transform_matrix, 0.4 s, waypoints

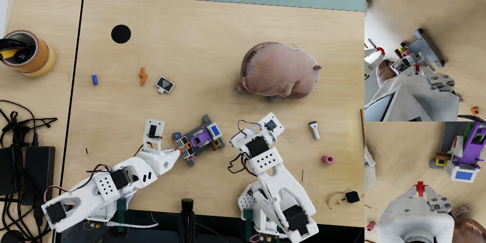R 131 -118 62, 3 -5 -100, 77 64 -1, 9. L 101 40 64, 37 -59 -72, 16 80 -58, 0. Camera 101 17 669, 12 1 -99, 7 -100 0
right matrix: -0.637 0.770 0.030 0.131 0.769 0.638 -0.050 -0.118 -0.058 -0.009 -0.998 0.062; gripper: 0.009
left matrix: -0.916 0.155 0.370 0.101 -0.102 0.801 -0.589 0.040 -0.388 -0.578 -0.718 0.064; gripper: 0.000

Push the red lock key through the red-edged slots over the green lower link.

right matrix: -0.996 0.071 0.052 0.080 0.071 0.997 0.008 -0.087 -0.052 0.012 -0.999 0.073; gripper: 0.003
left matrix: -0.914 0.157 0.374 0.095 -0.107 0.796 -0.596 0.044 -0.391 -0.585 -0.711 0.042
